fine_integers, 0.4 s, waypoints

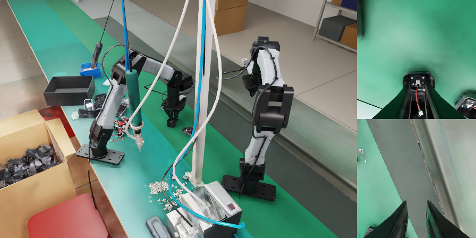R 280 -273 268, 38 2 -93, 46 -87 17, 27. L 332 86 25, 0 0 -100, -10 -99 0, 22. Camera -738 -247 882, 76 22 -61, 28 -96 0
28047,-27294,26849,29056,7702,5763,2711,33250,8611,2529,31331,-1620,66,2205

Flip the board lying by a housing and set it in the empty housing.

28986,-22912,23082,27640,11063,4624,2641,33662,8382,4897,31193,-1683,303,2266
